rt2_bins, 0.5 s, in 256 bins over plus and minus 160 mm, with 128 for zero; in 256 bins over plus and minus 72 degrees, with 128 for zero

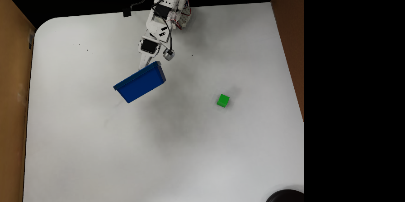R 228 -113 123, 80 -39 -45, -44 11 -89, 8. Camera 534 -100 749, -35 2 -94, 7 100 -1

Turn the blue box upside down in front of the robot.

0 162 193 121 207 93 116 255
